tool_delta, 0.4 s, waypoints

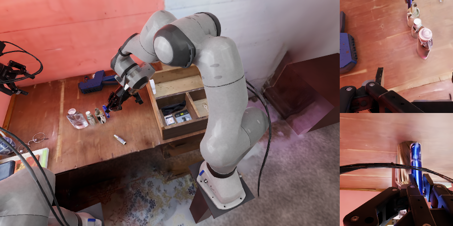R -343 777 626, -72 61 -33, 42 0 -91, 14. L -624 575 601, 57 81 14, 5 14 -99, 88. Camera 857, 0 79 61, 100 0 0

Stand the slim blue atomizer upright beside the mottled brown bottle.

R502500500500500500486 L500500500500500500499
